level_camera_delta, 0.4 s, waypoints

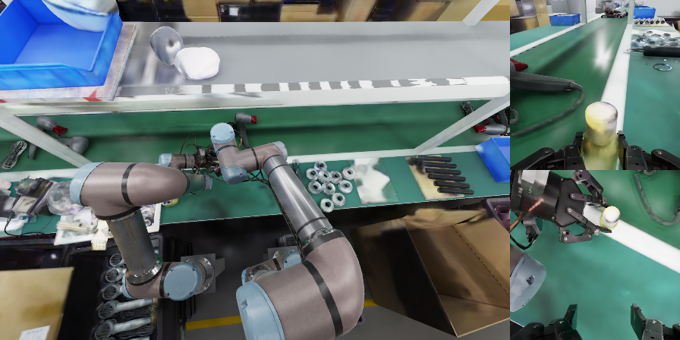R -85 790 347, 0 100 -1, 85 0 53, 63. L -149 929 475, 79 53 30, 33 4 -94, 40. Camera 973, 4 91 41, 100 -4 0

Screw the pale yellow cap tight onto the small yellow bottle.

R500500500500500500499 L500500500500500500467
